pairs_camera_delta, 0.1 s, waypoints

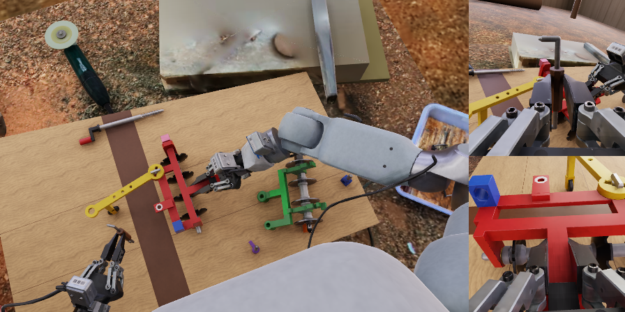R -96 80 1037, -81 45 38, -35 -89 30, 18. L -229 162 872, 26 -86 43, 95 14 -30, 12. Camera 1213, 0 -32 -95

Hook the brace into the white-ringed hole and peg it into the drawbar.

R: position x=+0 y=+0 z=+0 rotation rx=+0.0 ry=+0.0 rz=-0.1 grip=-18 | L: position x=+49 y=-52 z=+43 rotation rx=+7.9 ry=-4.4 rz=+7.7 grip=-12
